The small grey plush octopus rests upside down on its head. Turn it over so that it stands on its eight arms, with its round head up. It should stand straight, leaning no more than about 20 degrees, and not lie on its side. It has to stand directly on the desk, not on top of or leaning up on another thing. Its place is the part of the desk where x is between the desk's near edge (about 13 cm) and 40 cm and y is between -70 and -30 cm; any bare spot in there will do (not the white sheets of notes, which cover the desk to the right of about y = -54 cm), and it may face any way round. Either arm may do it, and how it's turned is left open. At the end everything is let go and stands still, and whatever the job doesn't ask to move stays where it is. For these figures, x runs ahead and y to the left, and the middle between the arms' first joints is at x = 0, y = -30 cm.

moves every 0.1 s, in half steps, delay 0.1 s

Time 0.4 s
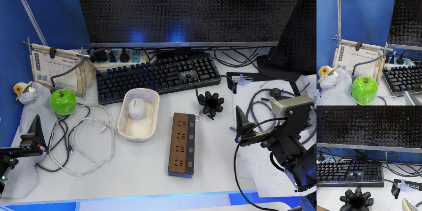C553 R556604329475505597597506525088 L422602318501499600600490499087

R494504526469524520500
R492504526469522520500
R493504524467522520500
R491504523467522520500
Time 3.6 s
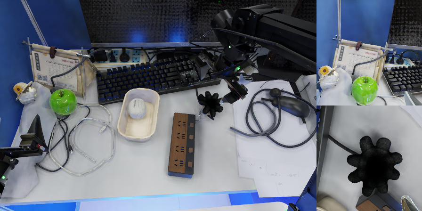C553 R540624356487598517554521419088 L422602318501499600600490499087

R500494498
R500494498
R500496498
hold
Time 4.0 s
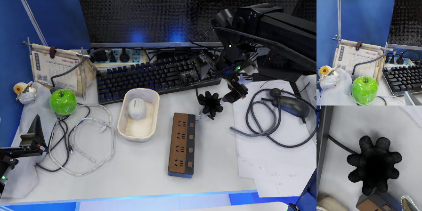C553 R540623356487598516554521418088 L422602318501499600600490499087

hold
hold
R508518497
R516540493
R516554497
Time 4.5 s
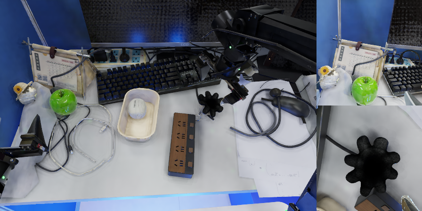C553 R541625355488598516553520418088 L422602318501499600600490499087

R510552503502498500500
R501546510
R497544512
R495540510
